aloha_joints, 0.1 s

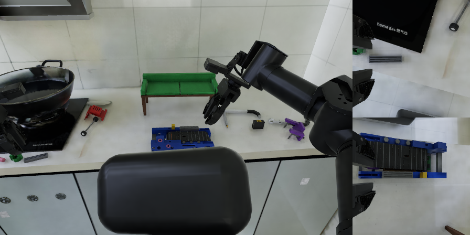R joints -104 -31 92 -55 -35 26 82, 617 -154 96, 3 49 -87, 100 -5 1, 27. L joints -113 55 -111 -48 26 9 -90, 540 499 68, 7 -25 -97, -95 -30 0, 35. Camera -67 20 562, 83 -7 -55, -8 -100 0
[-1.970, 0.963, -1.942, -0.829, 0.459, 0.153, -1.577, 0.42, -1.818, -0.544, 1.603, -0.958, -0.607, 0.457, 1.423, 0.33]

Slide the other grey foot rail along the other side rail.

[-1.966, 0.970, -1.944, -0.824, 0.463, 0.147, -1.568, 0.43, -1.818, -0.544, 1.603, -0.958, -0.607, 0.457, 1.423, 0.34]
